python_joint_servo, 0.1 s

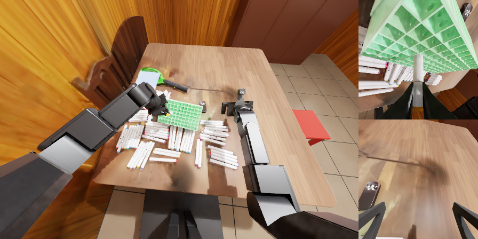R joints -6 8 -1 -86 1 0 34, 612 -277 144, 85 -11 -51, -4 -99 15, 99. L joints 35 -23 -48 90 87 61 -65, 534 81 161, -3 -51 -86, 36 -80 47, 13. Torso joints 20. Base. Camera 220 23 646, 50 0 -87, 0 -100 0
right.servo_j([-0.107, 0.138, -0.020, -1.509, 0.015, -0.003, 0.590])
right.gripper.move(0.099)
left.servo_j([0.618, -0.407, -0.837, 1.571, 1.513, 1.073, -1.132])
left.gripper.move(0.013)
torso.move(0.020)
base.move(0.000, 0.000, 0.000)

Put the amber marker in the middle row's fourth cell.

left.servo_j([0.618, -0.399, -0.838, 1.547, 1.512, 1.056, -1.127])
left.gripper.move(0.000)
